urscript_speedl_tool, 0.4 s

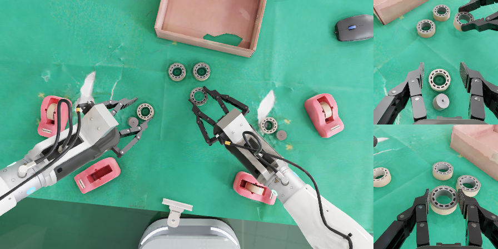R 22 674 102, -59 43 69, 75 -4 66, 42. L -111 640 65, 60 64 47, 61 0 -79, 51. Camera 709, -1 100 5, 100 1 0

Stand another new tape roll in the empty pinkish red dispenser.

speedl(in_tool([0.102, -0.166, -0.085, 0.40, 0.40, -1.27]), a=5) # right
rq_move(176) # right
speedl(in_tool([0.101, 0.035, -0.166, -0.61, 0.00, 0.53]), a=5) # left
rq_move(142) # left
